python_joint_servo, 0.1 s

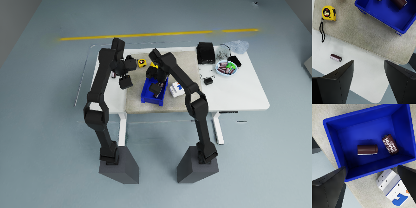R joints 31 124 124 -78 0 -32, 393 -11 146, 18 11 -98, 88 -46 11, 74. L joints -10 103 111 -76 1 61, 396 180 228, 37 -8 -93, -89 -33 -33, 43. Camera -192 8 920, 50 0 -86, -1 -100 -1
right.servo_j([0.545, 2.157, 2.158, -1.362, 0.003, -0.554])
right.gripper.move(0.074)
left.servo_j([-0.176, 1.792, 1.933, -1.324, 0.010, 1.073])
left.gripper.move(0.043)

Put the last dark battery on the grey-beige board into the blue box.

finish()
